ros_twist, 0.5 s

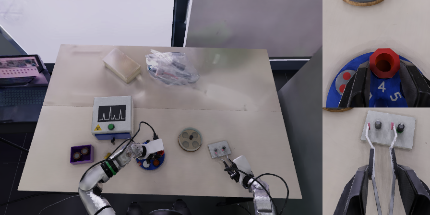R 257 -281 55, 62 33 -71, 45 -89 -1, 31. L 314 22 32, 16 -64 -75, -96 -28 3, 30. Camera 78 15 985, 43 0 -90, 2 -100 0

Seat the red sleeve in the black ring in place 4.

right_twist: {linear: {x: 0.000, y: 0.000, z: 0.000}, angular: {x: 0.00, y: 0.00, z: 0.00}}
right_gripper: {position: 0.028}
left_twist: {linear: {x: -0.001, y: 0.004, z: -0.006}, angular: {x: -0.20, y: -0.06, z: 0.01}}
left_gripper: {position: 0.000}
